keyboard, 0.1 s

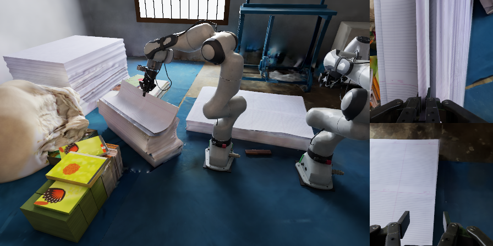R 863 549 1224, 8 88 47, 98 3 -22, 56. L -266 628 1279, -31 90 -30, 64 43 64, 8. Camera 938, 0 56 83, 100 1 0

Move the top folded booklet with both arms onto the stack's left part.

R> a26 w12 k2 q4 j1 x1 L> d6 r13 w6 k1 j1 x8
